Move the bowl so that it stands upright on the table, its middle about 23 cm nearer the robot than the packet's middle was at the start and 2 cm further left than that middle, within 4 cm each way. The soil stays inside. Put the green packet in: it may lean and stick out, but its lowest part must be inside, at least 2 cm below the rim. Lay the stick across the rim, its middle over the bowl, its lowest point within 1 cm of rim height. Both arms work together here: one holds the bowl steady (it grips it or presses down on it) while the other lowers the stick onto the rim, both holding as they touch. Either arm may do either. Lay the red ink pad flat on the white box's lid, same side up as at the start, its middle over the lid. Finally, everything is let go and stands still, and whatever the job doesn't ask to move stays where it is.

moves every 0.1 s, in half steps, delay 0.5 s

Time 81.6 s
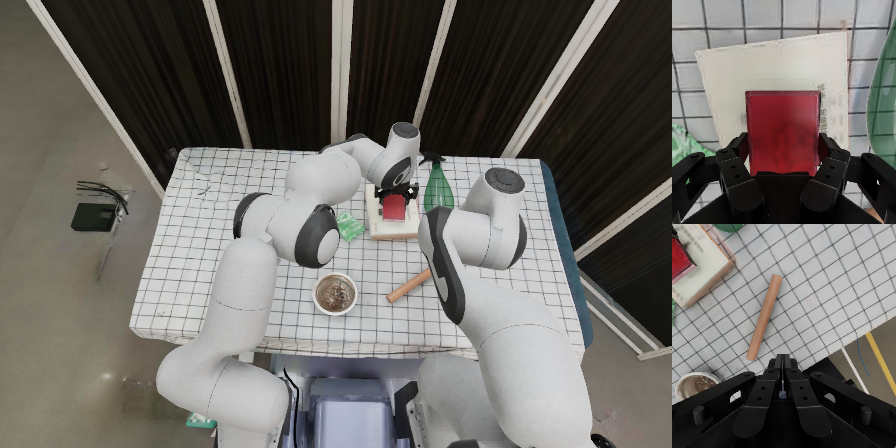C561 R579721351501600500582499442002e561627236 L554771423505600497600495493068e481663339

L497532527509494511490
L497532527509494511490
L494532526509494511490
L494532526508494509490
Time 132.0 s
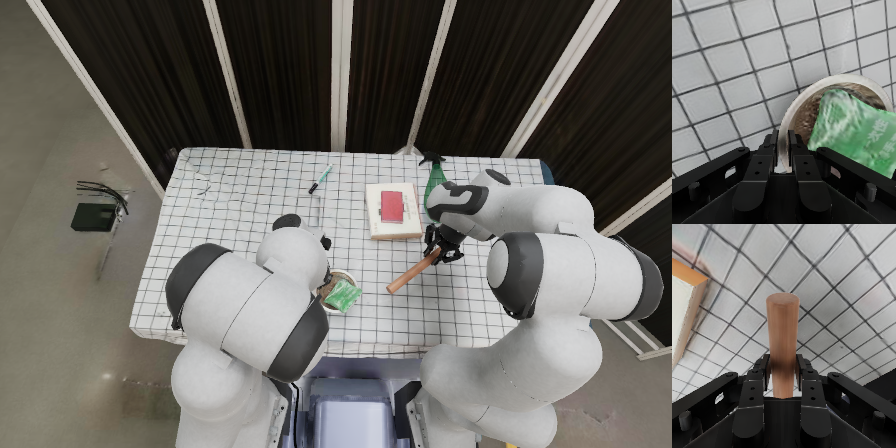C561 R574763371471593477562500422026e584624300 L493775352518598493592480466010e476623287

R418480464499496498490 L491506505498502508490
R407482465501496497490 L491506505498502508490
R424482467 L490506506498502508490
R421484466501498497490 L489506504498502508490e541512488
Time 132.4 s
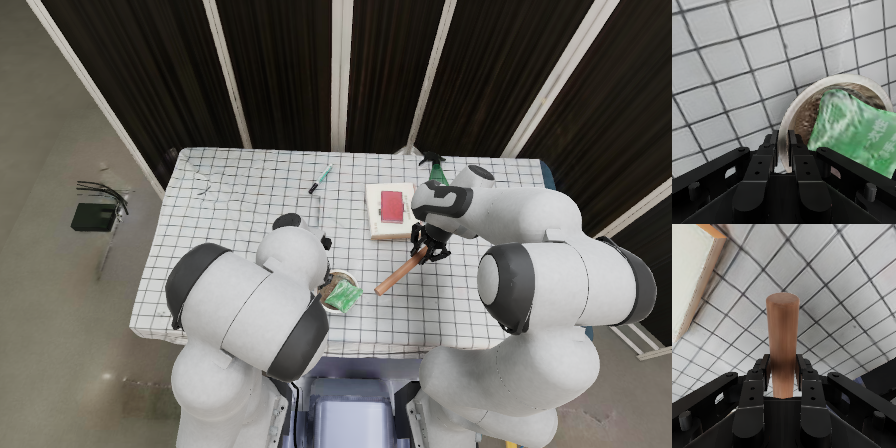C561 R563761369471592475566500425026e580622297 L493775352519598493592479466010e476623287

R419484466501496497490 L489506504498502508490e543512487
R411484465502494499490 L487506505499502510490
R427486468 L486504508500500509490
R423486470502498499490 L487504510500500509490
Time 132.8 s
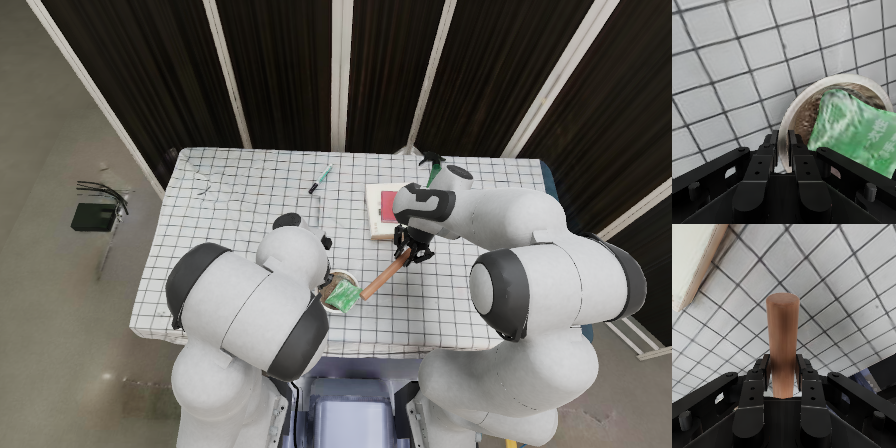C561 R551761367473592473570500429026e577622296 L493775352519598492592479466010e477623287

R420488472499498498490 L489504509500500509490
R410488471499496498490 L489504509500500509490
R426488475 L489504509500500509490
R421502478500498500490 L488504507500500509490
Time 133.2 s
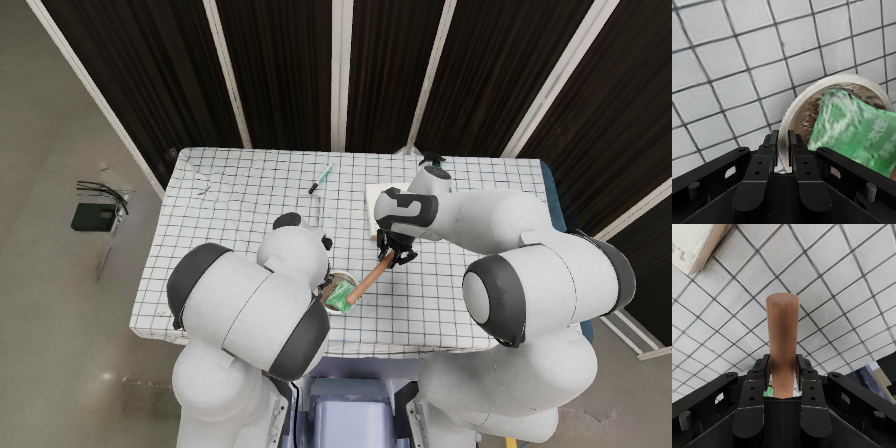C561 R539760365475592472574500433026e574622296 L493775351519598491592479466010e477623287

R426512482498500501490 L488504507500500509490
R429520485497500502490 L490504506500500509490
R438530484 L491504505500500509490
R449534487 L491504505501500506490
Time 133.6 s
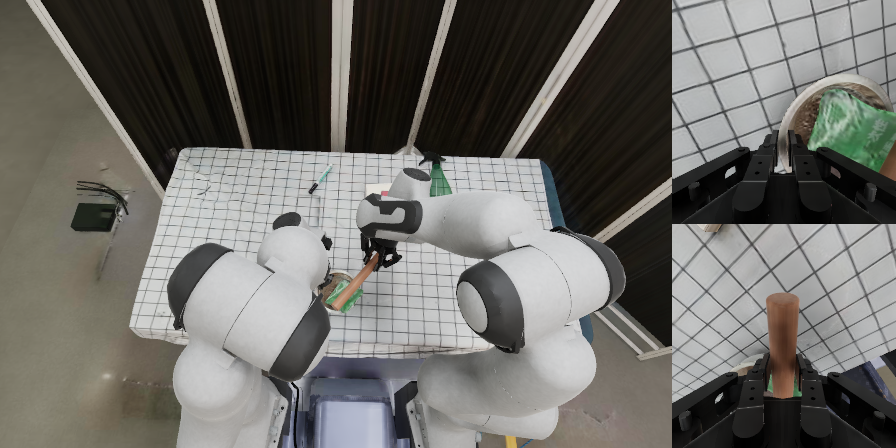C561 R528759362477593471578500437026e572622296 L493775351519598491592479466010e477623287

R463532491 L491504505501500506490
R475528493 L491504505501500506490e536510487
R485522494 L491504505501500506490
R490518494 L491504505501500506490
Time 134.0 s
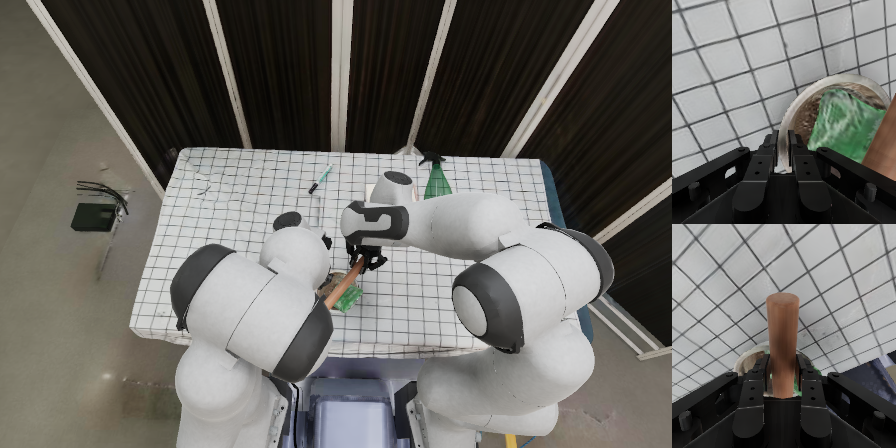C561 R519761360477593472579501439026e571623298 L493775352519598491592480466010e478623287

R493518495 L491504505501500506490
R494518494 L491504505501500506490
R494518494 L491504505501500506490
R494518494 L491502505501500506490
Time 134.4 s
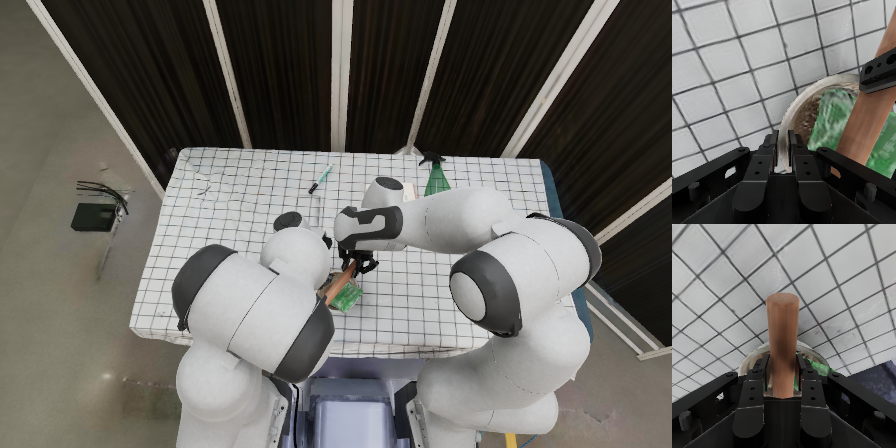C561 R515766359476592471579501439026e571625303 L493775352519598491592479466010e479624286

R497520495 L493502504501500506490
R497518495 L496502505
R499516494 L496502505
R499516494 L496502505
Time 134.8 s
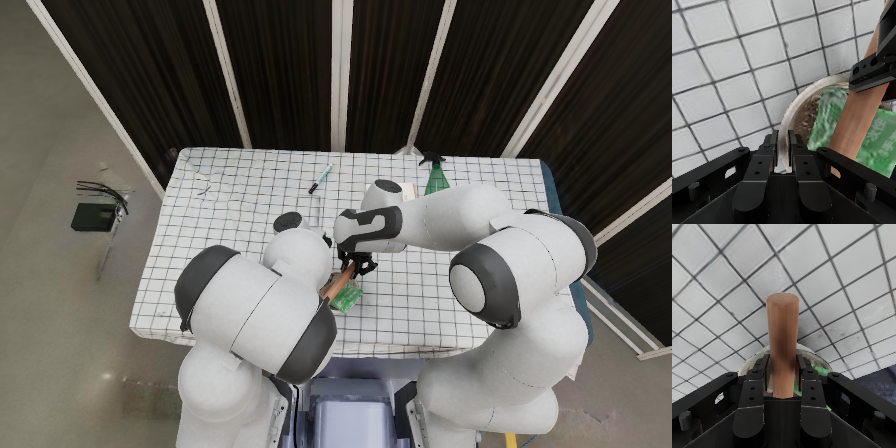C561 R515768359475592470579501439026e571626306 L493775352518598491592480466010e479624286

R499516494 L496502505
R499516494 L496502505
R499516494 L496502505
R499516494 L496502505
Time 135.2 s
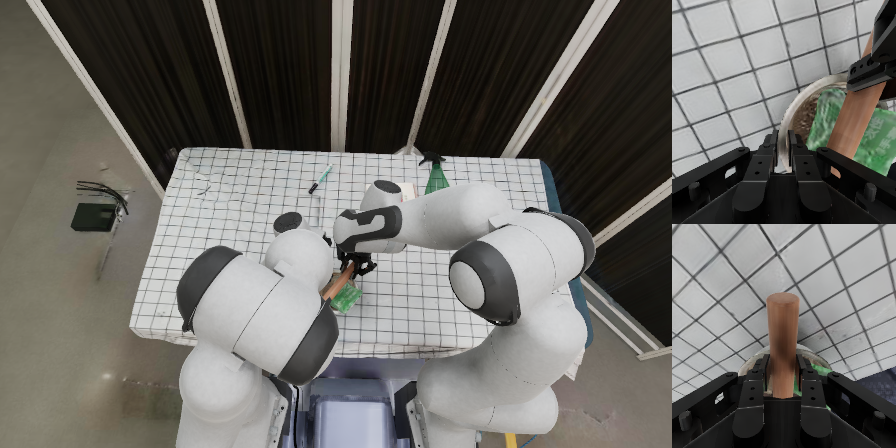C561 R515769360476592470579501439026e571627307 L493775352518598491592480466009e480624286

R499516494 L496502505
R498514492 L496500505
R498514492 L497500502
R498514492
R498514492
R498514492
R498514492
